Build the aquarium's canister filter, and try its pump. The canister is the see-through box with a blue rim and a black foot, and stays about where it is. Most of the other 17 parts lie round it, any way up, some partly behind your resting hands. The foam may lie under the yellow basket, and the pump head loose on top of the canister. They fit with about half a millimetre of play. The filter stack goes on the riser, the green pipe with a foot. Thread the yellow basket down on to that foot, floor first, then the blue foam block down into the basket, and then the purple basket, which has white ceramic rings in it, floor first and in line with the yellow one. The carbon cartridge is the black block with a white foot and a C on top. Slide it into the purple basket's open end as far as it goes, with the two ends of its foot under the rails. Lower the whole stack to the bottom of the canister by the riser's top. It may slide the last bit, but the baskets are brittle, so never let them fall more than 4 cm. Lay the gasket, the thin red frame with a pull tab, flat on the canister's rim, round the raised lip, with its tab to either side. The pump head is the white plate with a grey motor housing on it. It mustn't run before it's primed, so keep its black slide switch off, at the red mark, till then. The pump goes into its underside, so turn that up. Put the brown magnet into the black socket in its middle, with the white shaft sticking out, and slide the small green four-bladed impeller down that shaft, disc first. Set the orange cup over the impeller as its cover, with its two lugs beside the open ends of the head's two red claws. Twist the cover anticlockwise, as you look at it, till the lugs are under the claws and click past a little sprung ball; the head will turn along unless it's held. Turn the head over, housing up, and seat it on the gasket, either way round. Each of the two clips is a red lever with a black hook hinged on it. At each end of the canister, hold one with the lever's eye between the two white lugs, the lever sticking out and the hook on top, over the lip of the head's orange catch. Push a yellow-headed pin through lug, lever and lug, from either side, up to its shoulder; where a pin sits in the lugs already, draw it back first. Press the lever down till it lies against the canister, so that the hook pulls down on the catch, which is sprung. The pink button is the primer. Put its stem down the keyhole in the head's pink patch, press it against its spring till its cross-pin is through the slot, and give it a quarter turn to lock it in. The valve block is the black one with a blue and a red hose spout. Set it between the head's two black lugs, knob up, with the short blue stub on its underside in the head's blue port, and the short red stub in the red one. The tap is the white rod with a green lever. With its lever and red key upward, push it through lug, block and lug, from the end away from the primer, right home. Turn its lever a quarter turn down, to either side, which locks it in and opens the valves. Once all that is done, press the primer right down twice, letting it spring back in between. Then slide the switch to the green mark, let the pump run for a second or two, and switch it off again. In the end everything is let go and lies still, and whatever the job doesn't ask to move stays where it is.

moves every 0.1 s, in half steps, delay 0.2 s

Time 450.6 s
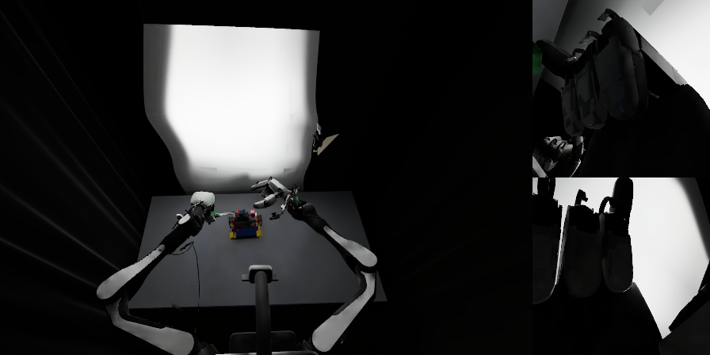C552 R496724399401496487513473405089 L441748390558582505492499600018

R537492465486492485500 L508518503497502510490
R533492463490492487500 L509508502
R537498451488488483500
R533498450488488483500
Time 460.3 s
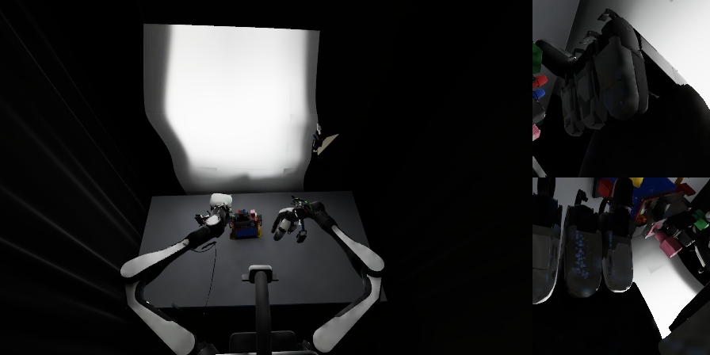C552 R518754371420535451509427433090 L459752391550586507489498599018

L519500502
L523500503
L523500503
L520500500
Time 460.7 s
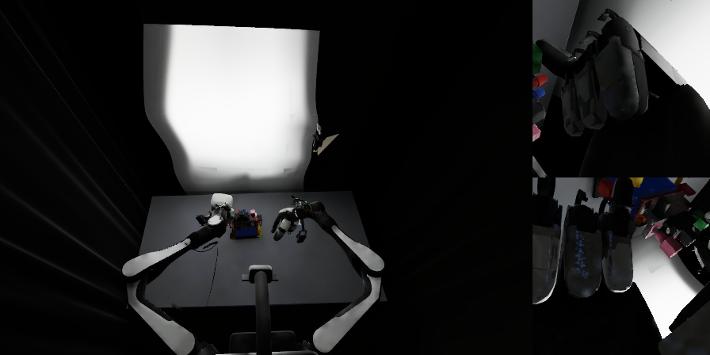C552 R518754371420535451509427433090 L459752391549587508489498599018

L510500500
L508500499
L508500499
L508500499
L507500500
L506500499
L506500499
L506500499
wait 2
L507500498500498500490
L510500497502496501490
L508500499
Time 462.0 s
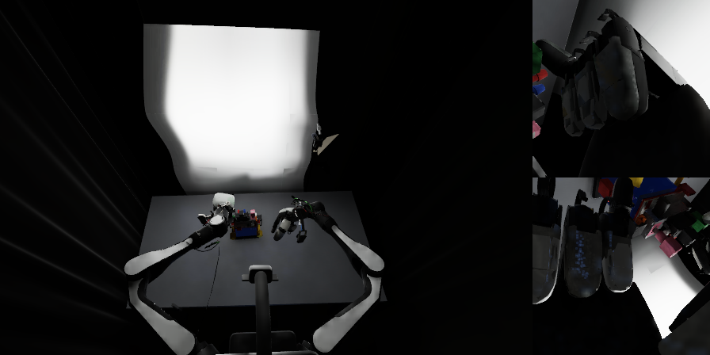C552 R518754371420535451509427433090 L461752391549587508489497599018

L503500502
hold
hold
L504500501
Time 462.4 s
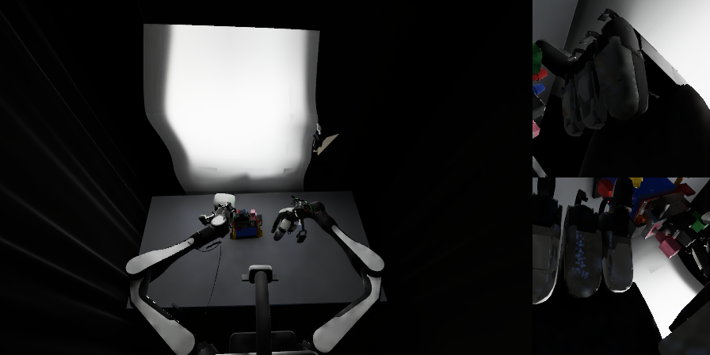C552 R518754371420535451509427433090 L462752392549587509487497599018

L504500501
L504500501
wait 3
L500502497507498500490
L500504493514498501490
L500502493526500502490
L499502492530500503490
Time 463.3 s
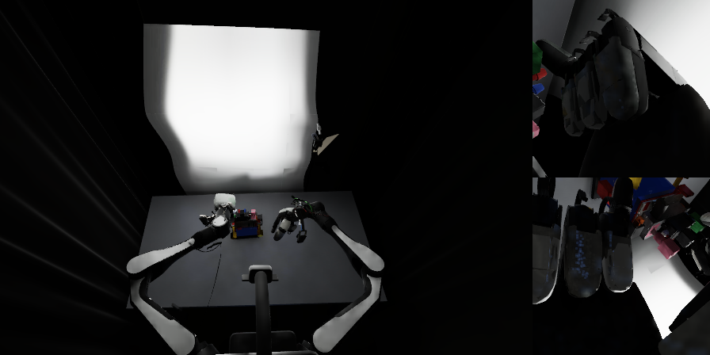C552 R518754371420535451509427433090 L463752392549586512486493599018

L497500490535500504490
L497502490536500505490
L499502492535500507490
L499502492535500507490
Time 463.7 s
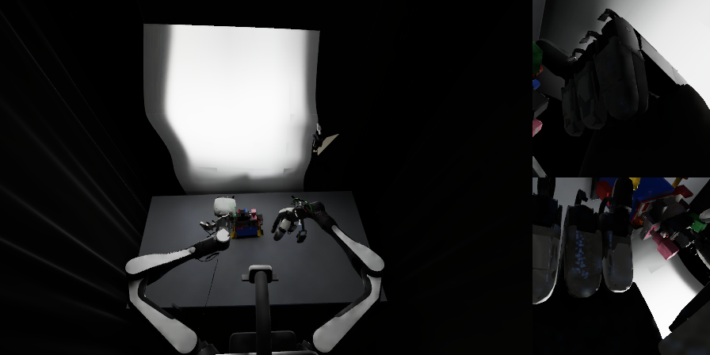C552 R518754371420535451509427433090 L463752391548582531486472595018

L498502493535500507490
L496502495537500508490
L496502495537498508490
L496502495537498508490
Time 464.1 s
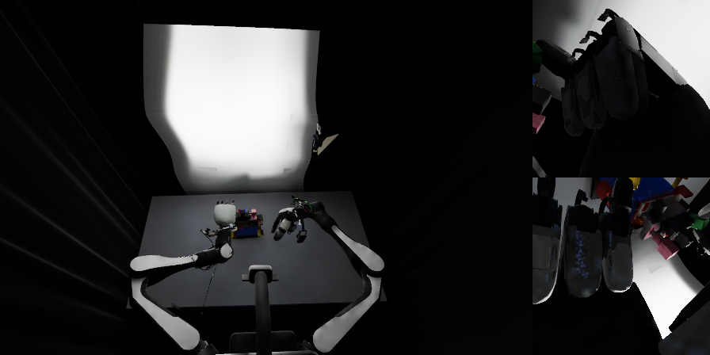C552 R518754371420535451509427433090 L463753390546572552487448584018

L496502495536498505490
L496502495536500505490
L496504495537502508490
L496504495536504509490
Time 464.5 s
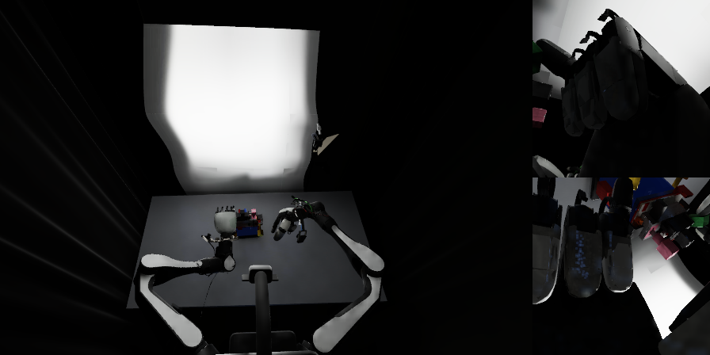C552 R518754371420535451509427433090 L463753389544561566488431571018

L498502496522502507490
L497500498509500504490
hold
hold
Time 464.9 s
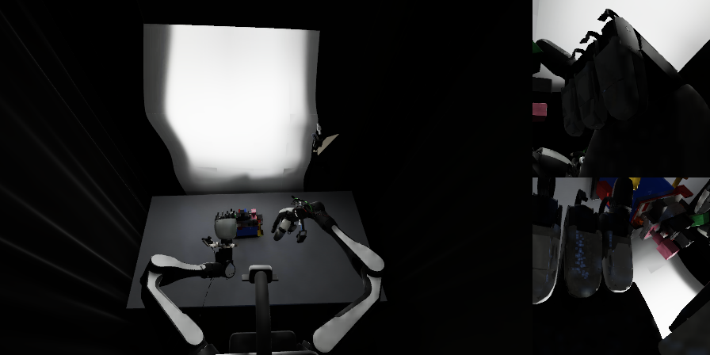C552 R518754371420535451509427433090 L463754389544549575492419558018

hold
L497500498
hold
hold
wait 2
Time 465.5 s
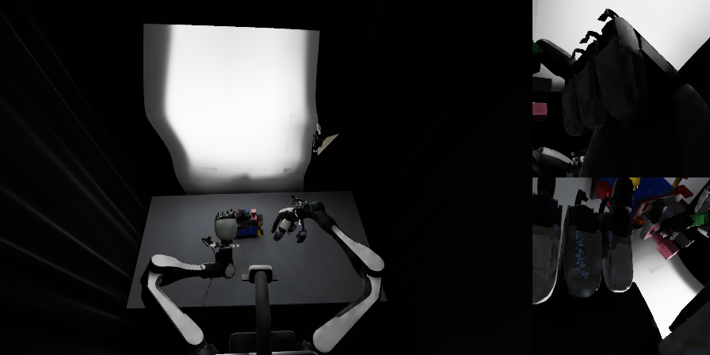C552 R518754371420535451509427433090 L463754389544549575492419557018

L497500500500500500518
L497500500500500500518
L497500500500500500514
L495494504500498500508
L494494505501498498506
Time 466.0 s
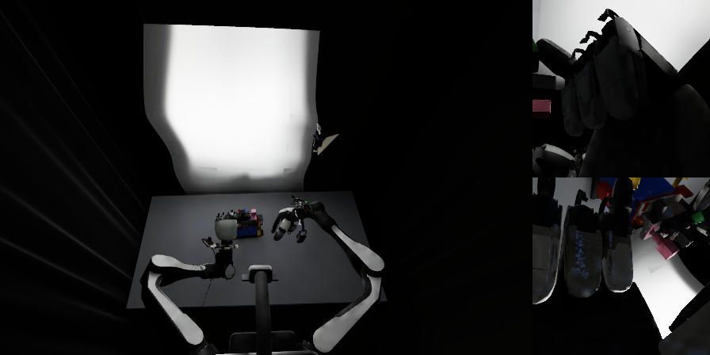C552 R518754371420535451509427433090 L464755388544550574494419558023

L495494504501498498505
L493496502
L496498502
L496498502
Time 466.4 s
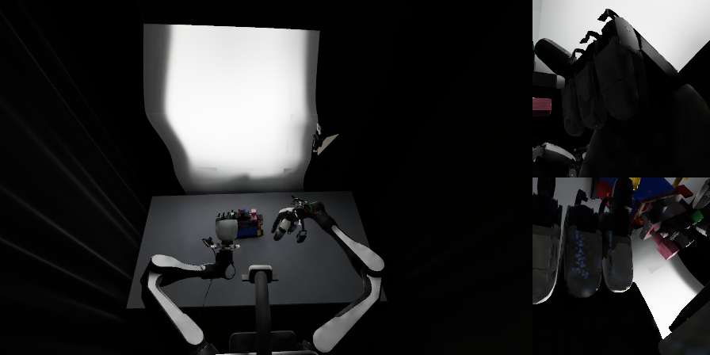C552 R518754371420535451509427433090 L464755388545550574493419558026

hold
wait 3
R499472502505500496460 L495490486497502500500
R496444502509500494460 L492482471496504502500
R473434519514498495460 L489478464490502500540
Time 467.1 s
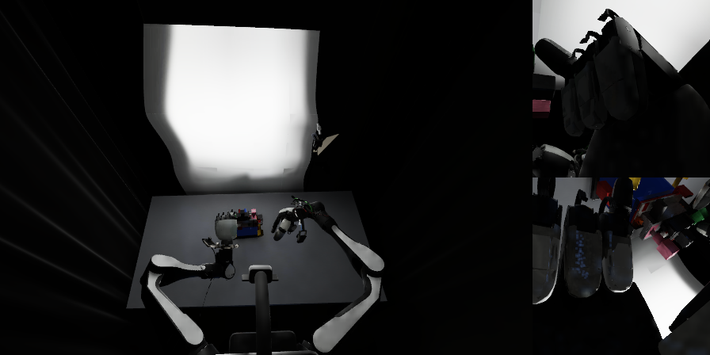C552 R519754371420536452508426433086 L464754388544550574493419559026

R455442539516498495460 L489482464484498495540
R457460537515496494460 L492488471485498494540
R447466540514496495460 L495492476485498494540
R442472546513498492474 L498498476480498493535
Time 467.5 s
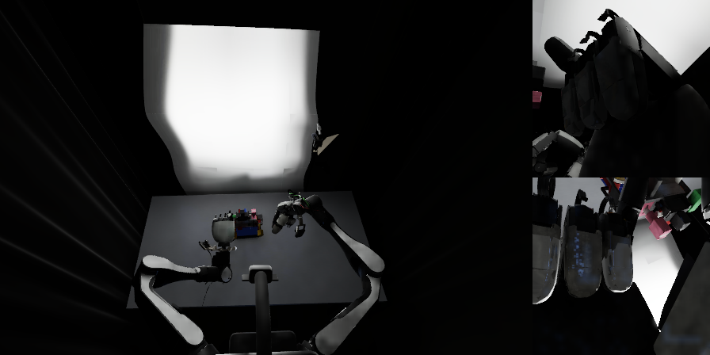C552 R515745375422544455503432427035 L462751382545554571492424564053

R441474551513498492489 L500500477480498493525
R437474547513496492500 L501500478480496493516
R439478544512498494500 L501502478480496493510
R444482538511498496500 L505502481480498493507
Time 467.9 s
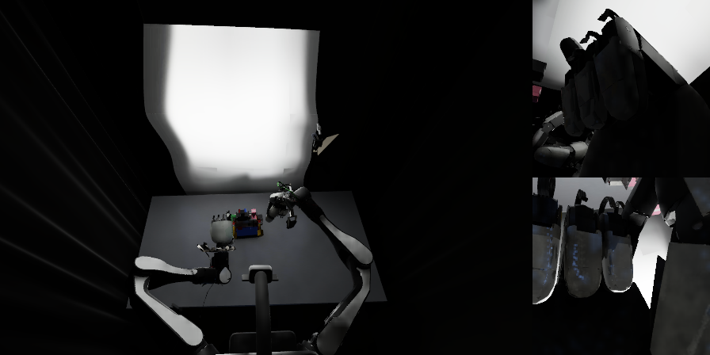C552 R506741385426553459500439421000 L461750377546561564486433573086

R453484529510498497500 L502504484484500495505
R466486522507498498500 L501502488491500496500
R474494518508498496500 L501502488491498496500
R478502516511500496500 L503502490488498496500
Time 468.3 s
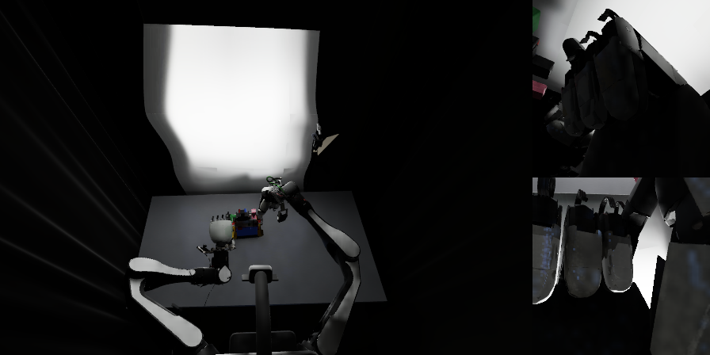C552 R498739391428558462498443418000 L462750374548565559482442579089

R480506513511500496500 L503502490488500496500
R483508510508498496500 L503502490491500496500
R484508505505498496500 L502502491492498497500
R485512506505498496500 L502502491492498497500
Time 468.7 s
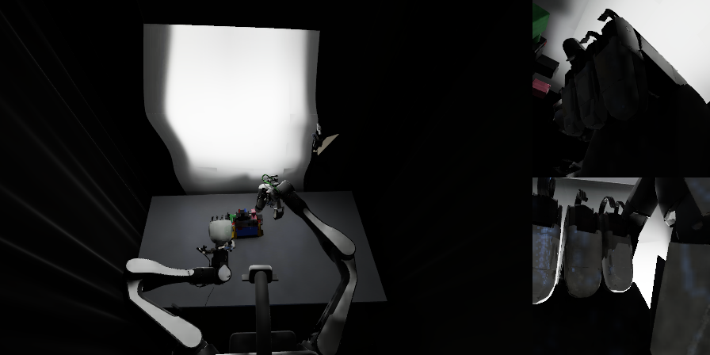C552 R496739394429562466496448415000 L462751373549567555480447582089

R488514506506498495500 L503502492492500497500
R491512506504500495500 L503502492492500497500
R494510501 L502500494
R496506499
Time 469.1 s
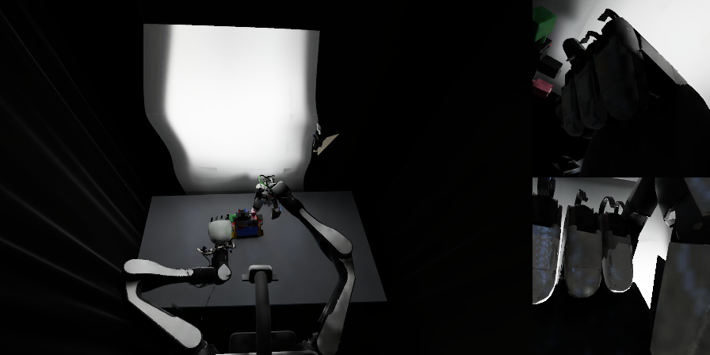C552 R493740396431565468495452412000 L462751371550569552477452585090

R500506500
R503506500
R501506498
R501506498
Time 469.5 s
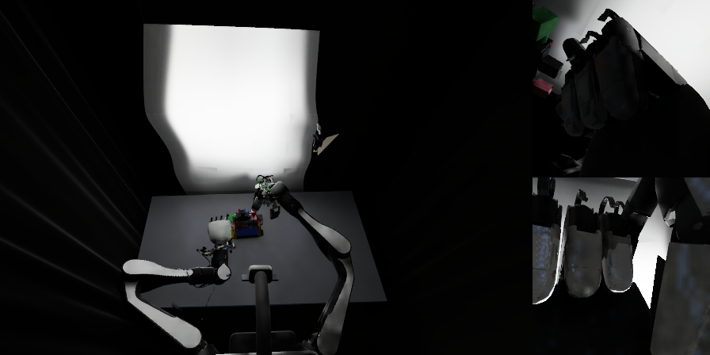C552 R493740396431565468495452412000 L462751371550569552477453585090

hold
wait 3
R500504500
R500506500
R498514499
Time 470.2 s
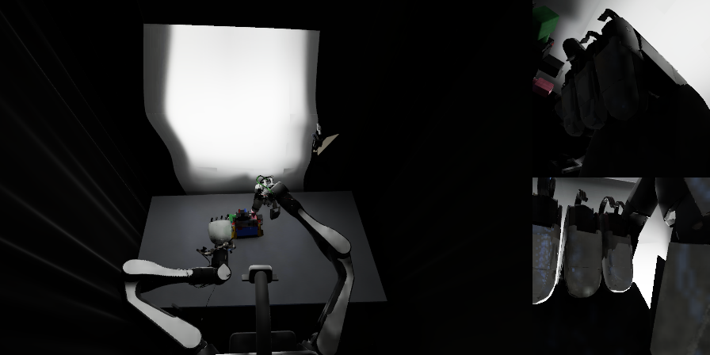C552 R493741396431565468495452413000 L462751371550569552477453585090

R497518498
R501520498
R504518498
R506516499
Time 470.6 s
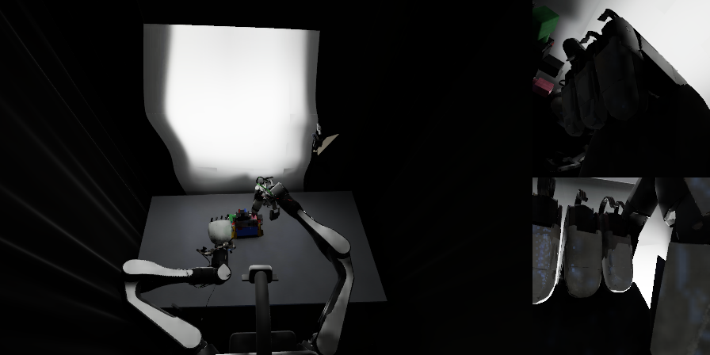C552 R493744395431565468495452413000 L462751371550569552477453585090

R507518498
R508520496
R508520496
R508516496
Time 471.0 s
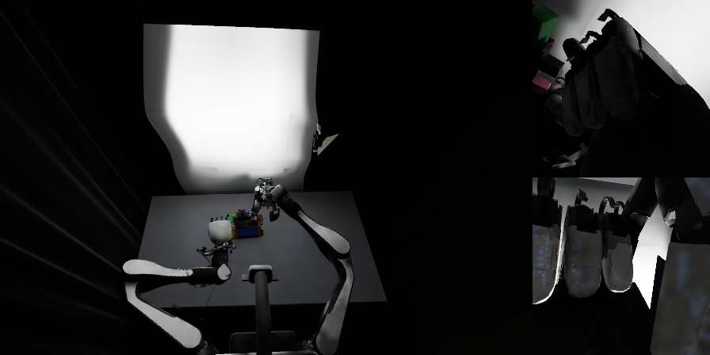C552 R492745396431565468495452412000 L462751371550569552477453585090

R506514495
R506514495
R506512495
R506512495
